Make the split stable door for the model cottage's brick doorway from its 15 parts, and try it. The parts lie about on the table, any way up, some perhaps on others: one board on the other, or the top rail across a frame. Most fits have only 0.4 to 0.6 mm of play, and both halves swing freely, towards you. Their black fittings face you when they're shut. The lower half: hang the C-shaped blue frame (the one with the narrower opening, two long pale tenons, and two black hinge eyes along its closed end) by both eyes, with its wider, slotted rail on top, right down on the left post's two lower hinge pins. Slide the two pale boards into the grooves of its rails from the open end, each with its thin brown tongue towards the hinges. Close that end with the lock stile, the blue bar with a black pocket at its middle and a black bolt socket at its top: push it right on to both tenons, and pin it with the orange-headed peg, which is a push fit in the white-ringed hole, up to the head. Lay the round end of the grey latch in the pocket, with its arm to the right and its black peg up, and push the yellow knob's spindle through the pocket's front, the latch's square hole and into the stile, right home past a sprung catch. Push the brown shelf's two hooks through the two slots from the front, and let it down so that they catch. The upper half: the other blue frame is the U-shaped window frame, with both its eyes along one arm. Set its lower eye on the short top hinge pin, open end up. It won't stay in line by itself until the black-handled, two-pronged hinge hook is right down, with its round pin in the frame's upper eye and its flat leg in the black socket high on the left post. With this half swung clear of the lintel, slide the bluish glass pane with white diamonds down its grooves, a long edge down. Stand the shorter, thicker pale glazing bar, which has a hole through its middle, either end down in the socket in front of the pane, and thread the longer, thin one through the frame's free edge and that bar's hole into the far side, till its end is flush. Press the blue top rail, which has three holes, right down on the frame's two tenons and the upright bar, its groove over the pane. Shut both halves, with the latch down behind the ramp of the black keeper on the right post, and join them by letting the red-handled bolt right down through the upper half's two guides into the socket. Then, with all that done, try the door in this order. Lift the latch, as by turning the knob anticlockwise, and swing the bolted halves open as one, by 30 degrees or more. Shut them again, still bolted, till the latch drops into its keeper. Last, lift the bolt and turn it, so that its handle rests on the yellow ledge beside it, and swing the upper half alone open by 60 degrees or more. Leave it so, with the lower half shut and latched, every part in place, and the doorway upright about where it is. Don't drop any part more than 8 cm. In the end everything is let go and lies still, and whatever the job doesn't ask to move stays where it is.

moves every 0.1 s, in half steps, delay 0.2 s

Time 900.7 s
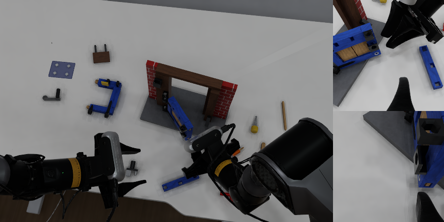C567 R516710316459563566586503550023 L484682295578558524521513403058

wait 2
R524490515500510498500 L523506531488482489500
R549478530500518500500 L547512562477464481500
R581470545500528498500 L566520594470444470460
R606470552500534498500 L573526615469434464460
R620482548498538498500 L561542621473428463460
R625494545498540498500 L551554620477426465476
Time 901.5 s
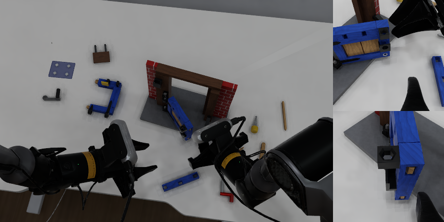C567 R522705322464561571591504542023 L490687304576556532540498408034

R624514537498538498500 L532556603484434472493
R621528532498536498500 L520550588489442477500
R606532522498532498500 L523526561496464484500
R591530518500528500500 L532506544501482490500
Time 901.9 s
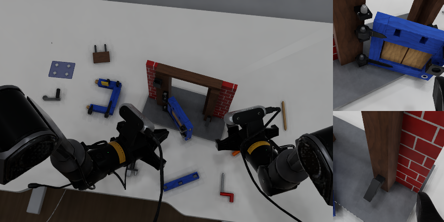C567 R542703329481561577597503522023 L496698320568552553570479432000

R556518512500518500500 L528494526503494494500
R530510510502510500500 L518494516
R511504509 L507496509
R507502507 L505498505
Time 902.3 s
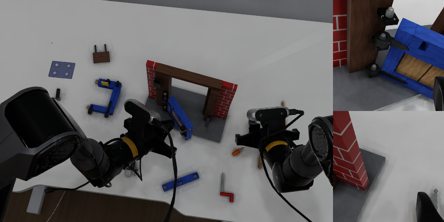C567 R554707330491562578600503509023 L499701327564549560576475440000

R505502507 L505496505
R507504507 L505496507
R505502507 L505496505
R505500505 L503498504
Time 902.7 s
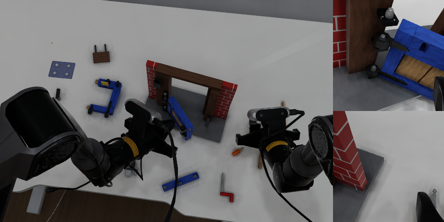C567 R555707331491562578600503509023 L500701327564549560576475440000

hold
hold
hold
hold
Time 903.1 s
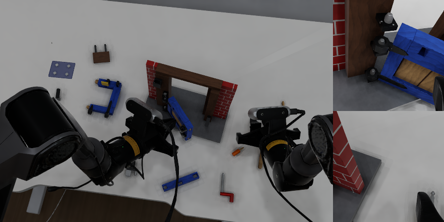C567 R555708331492562578600503508023 L500701327564548560576474440000

hold
L505500503
L509500507
L514500510
L514500510500498500500
L520498513
L526496515
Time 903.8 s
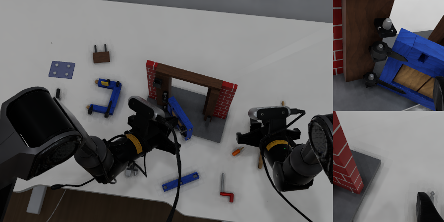C567 R555708331492562578600503508023 L502701329564548560576474440000

L532496516
L534496513
L532498516
L529498518
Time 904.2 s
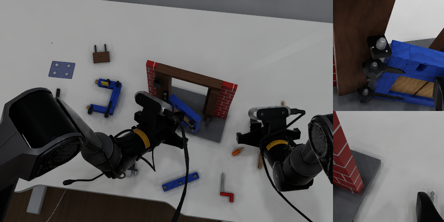C567 R555708331492562578600503508023 L507700332563548561577473442000

L520498515
L512500512
L506500511
L504500512
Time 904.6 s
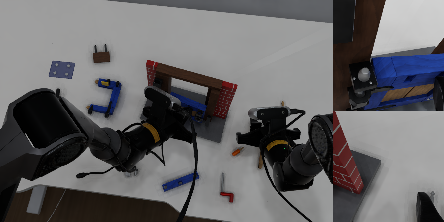C567 R555708331492561578600503508023 L511700335563548561577473442000

L503500508
L503500504
hold
hold
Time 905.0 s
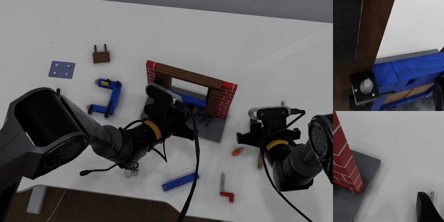C567 R555708331492561578600503508023 L511700336563549561577473442000

hold
L496498484
L491498467
L490498469
L493496479
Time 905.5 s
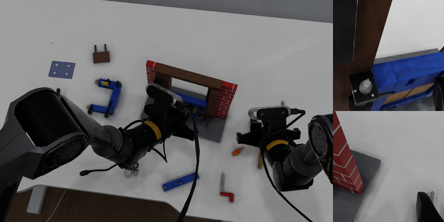C567 R555708331492561578600503508023 L511700335563549561577474442000

L497490492
L497488496
L497488494
L497488494
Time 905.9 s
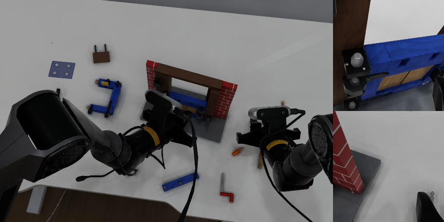C567 R555708331492561578600503508023 L510701333563550560577474441000

L497490496
L500494498
hold
hold
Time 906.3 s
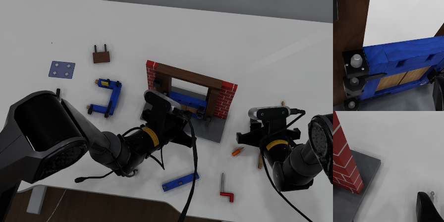C567 R555708331492561578600503508023 L510700332563549561577474441000

hold
R468510488489482493500 L499468506506516501500
R434520475478464487500 L498436514514530502500
R409526456467446478500 L485414520525544509500
R397526444462434475500 L471410520534554515500
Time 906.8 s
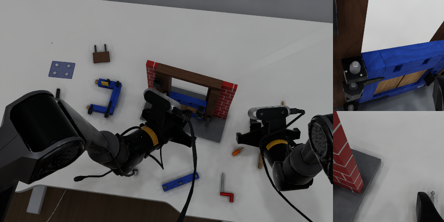C567 R553709331490565576599501512023 L510695333567546558573475436000

R410520434463432469500 L456440506537560519500
R421516428465430465500 L449468497539562519500
R441510425468432460507 L438498474535566517500
R453504426472432457507 L434506459530570514500
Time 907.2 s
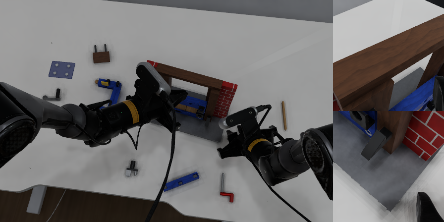C567 R539712324478578558591494542023 L505682337578540547554492417000

R467498426474432455500 L423528442526570513500
R476492427474432455500 L416548433522568513500
R486484425474432455500 L418570431517562510500
R494478424474432455500 L419588428513556508500
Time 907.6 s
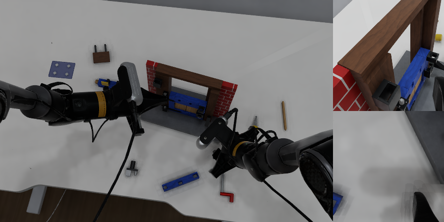C567 R531712313479591537567486573029 L494682332589540523520511403000

R501470423474432455500 L432582433508546503500
R508464424474432455500 L441568442508538499500
R519462437477434453500 L465540463504524497500
R527464450481434450500 L481522480502514498500
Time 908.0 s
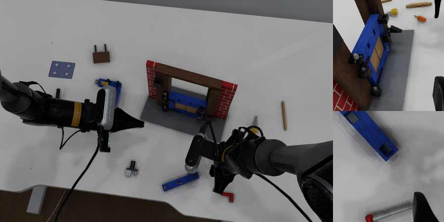C567 R528708301493598516528487595029 L481695320591541498489520403000

R533476479489434447500 L493510493
R535486501493434447500 L496508499
R530496528500434445500 L496508503
R528504543504436443500 L496508503
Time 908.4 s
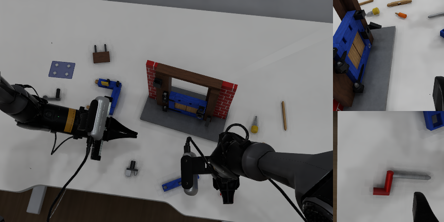C567 R530704297512599510490491599029 L479697317591540493484521404000

R522506556508438444500 L496506501
R517504562511442446500 L498504500
R521514548509460460500
R529526532505478475500
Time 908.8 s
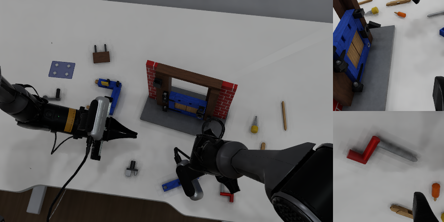C567 R531707305533592522455495589029 L479698318591540493483521404000

R524520515502492488500
R517508508501498494500
R508500503
R508498499
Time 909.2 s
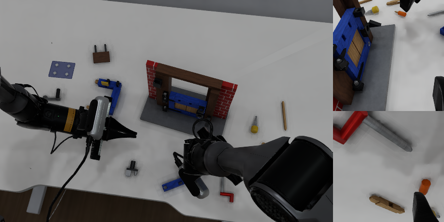C567 R534710308538588527447498585029 L479698318591540493483521404000

R508498499
R508498499
R508498499
R508498499
R508500497
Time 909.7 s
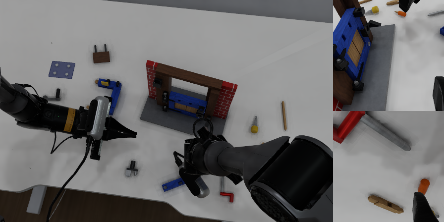C567 R534710309538588527446497584029 L479698318591540493483521404000

R508500497
R508500497
R506500497
R504500497
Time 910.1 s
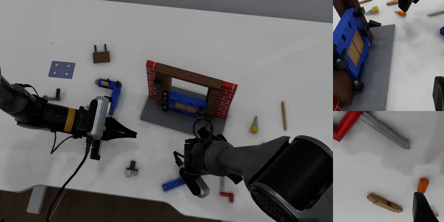C567 R534710309539588528446497584029 L479698318591540493483521404000

hold
hold
hold
hold
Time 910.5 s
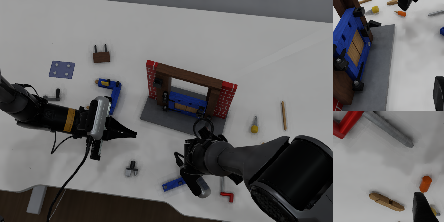C567 R534710308539588527446498584029 L479698318591540493483521404000

R506512503
R511524509502498498500
R516534514
R512538516
R508534515
R504530512
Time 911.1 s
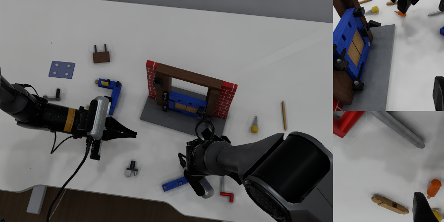C567 R537714309542586527446500584029 L479698318591540493483521404000

R499520508
R495510505
R492504503501498504471
R492504503501498504471
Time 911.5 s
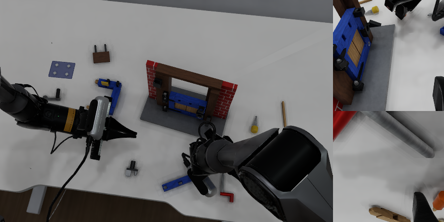C567 R539718311542586528446500584029 L479698318591540493483521404000

R492504503501500504485
R492504503499500504492
R492502501499500504492
R494502501501500504492
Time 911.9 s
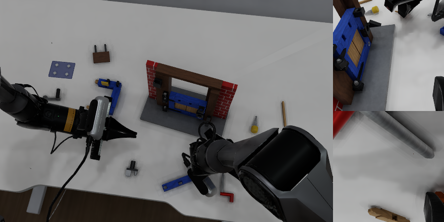C567 R539718311542586528445499584009 L479698318591540493483521404000

R494502503
R494502503
R496502501
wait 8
R498482500
R500464500
R479456511497484494492
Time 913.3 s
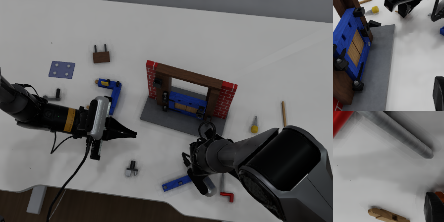C567 R539718311542586528446499584009 L479698318591540493483521404000

R469454521494470483492
R446464532490452475492
R431472538488440471492
R424482535487436467492
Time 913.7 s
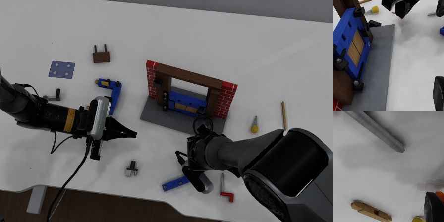C567 R531713315536588532434500575009 L479698318591540493483521404000

R425488529487434465492
R435490523487442467492
R446490522490450469492
R479494525495472477492
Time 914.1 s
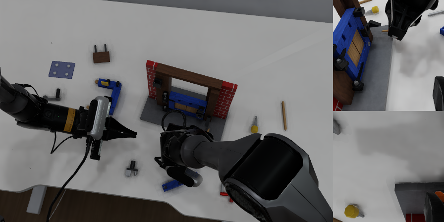C567 R518713320533586539413511548009 L479698318591540493483521404000

R506498527498488482492
R521496519500498486492
R524492511500502486492
R519488503500502488492
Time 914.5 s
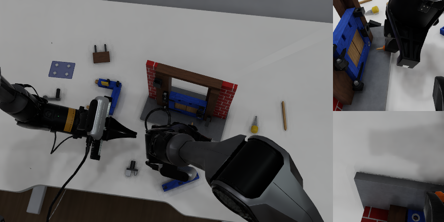C567 R511715324531586541407518532009 L479698318591540493483521404000

R518488501500502488492
R518488500501502490492
R518488500501502490492
R514490500501502492492
